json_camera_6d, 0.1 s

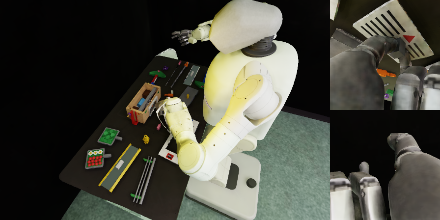R 58 -528 1233, -100 7 1, -1 -3 -100, 48, tips -36 -68 203, -33 -124 202, -15 -76 100, 4 -80 92, 22 -87 79. L 16 12 1066, 12 51 85, -74 -52 42, 12, tips -29 94 190, -30 113 190, -12 79 98, 5 80 91, 24 86 80. Camera 863, 0 -65 -76
{"right": {"position": [0.058, -0.528, 1.233], "rotation": [0.068, 0.997, -0.033, -0.010, -0.033, -0.999], "gripper": 0.048, "thumb": [-0.036, -0.068, 0.203], "index": [-0.033, -0.124, 0.202], "middle": [-0.015, -0.076, 0.100], "ring": [0.004, -0.080, 0.092], "little": [0.022, -0.087, 0.079]}, "left": {"position": [0.016, 0.012, 1.066], "rotation": [-0.656, 0.684, -0.318, -0.745, -0.521, 0.418], "gripper": 0.012, "thumb": [-0.029, 0.094, 0.190], "index": [-0.030, 0.113, 0.190], "middle": [-0.012, 0.079, 0.098], "ring": [0.005, 0.080, 0.091], "little": [0.024, 0.086, 0.080]}}

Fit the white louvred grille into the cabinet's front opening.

{"right": {"position": [0.058, -0.528, 1.233], "rotation": [0.068, 0.997, -0.033, -0.011, -0.032, -0.999], "gripper": 0.048, "thumb": [-0.036, -0.068, 0.203], "index": [-0.033, -0.124, 0.202], "middle": [-0.015, -0.076, 0.100], "ring": [0.004, -0.080, 0.092], "little": [0.022, -0.087, 0.079]}, "left": {"position": [0.026, 0.011, 1.068], "rotation": [-0.619, 0.737, -0.271, -0.761, -0.479, 0.437], "gripper": 0.000, "thumb": [-0.030, 0.094, 0.190], "index": [-0.030, 0.113, 0.190], "middle": [-0.012, 0.079, 0.098], "ring": [0.005, 0.080, 0.091], "little": [0.024, 0.086, 0.080]}}
